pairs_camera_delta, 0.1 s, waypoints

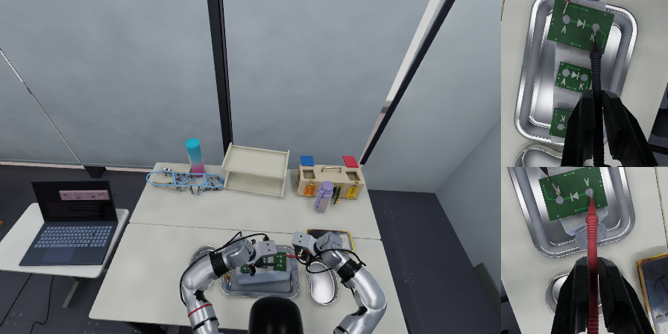R 187 321 910, -39 51 77, 35 -69 64, 9. L 38 340 897, 41 57 71, 18 72 -67, 9. Camera 1052, 0 -68 -73

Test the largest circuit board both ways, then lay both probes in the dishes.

R: position x=-2 y=+7 z=+4 rotation rx=-0.2 ry=-0.3 rz=-0.2 grip=-9 | L: position x=+1 y=+6 z=+4 rotation rx=+0.0 ry=+0.3 rz=+0.2 grip=-9
